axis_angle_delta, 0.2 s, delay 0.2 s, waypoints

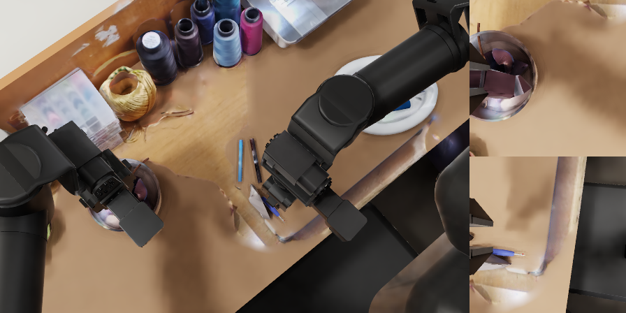R 233 25 74, 0 0 -100, -13 99 0, 22. L 404 255 127, 0 0 -100, -9 100 1, 18. Camera 152 205 965, 21 -17 -96, -63 -78 0

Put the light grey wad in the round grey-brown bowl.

right position: -0.1 1.1 -0.2; rotation: 0.07 0.04 -1.00 2.8; gripper: 2.1
left position: 0.5 0.6 0.0; rotation: 0.07 -0.99 -0.14 0.1; gripper: 0.0
